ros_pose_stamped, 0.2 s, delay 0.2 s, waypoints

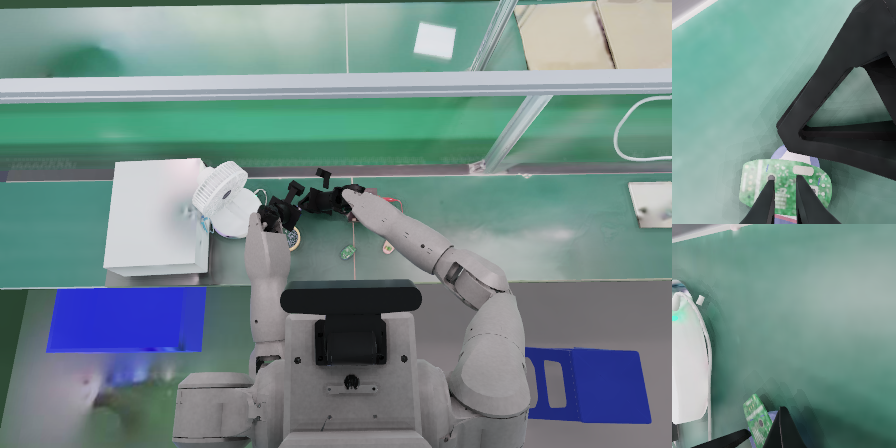R 562 138 15, 15 77 -62, 5 -63 -78, 0. L 537 163 26, 44 -26 -86, -55 -83 -3, 11. Camera 65 18 1337, 31 1 -95, 0 -100 -1
right_pose: {position: {x: 0.5618, y: 0.1384, z: 0.0152}, orientation: {x: -0.899, y: 0.010, z: -0.077, w: 0.430}}
right_gripper: {position: 0.0000}
left_pose: {position: {x: 0.5372, y: 0.1632, z: 0.0259}, orientation: {x: 0.922, y: -0.284, z: 0.255, w: 0.061}}
left_gripper: {position: 0.0110}

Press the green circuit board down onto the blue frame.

right_pose: {position: {x: 0.5602, y: 0.1380, z: 0.0121}, orientation: {x: -0.902, y: 0.009, z: -0.076, w: 0.425}}
left_pose: {position: {x: 0.5373, y: 0.1620, z: 0.0201}, orientation: {x: 0.921, y: -0.283, z: 0.260, w: 0.061}}
left_gripper: {position: 0.0121}
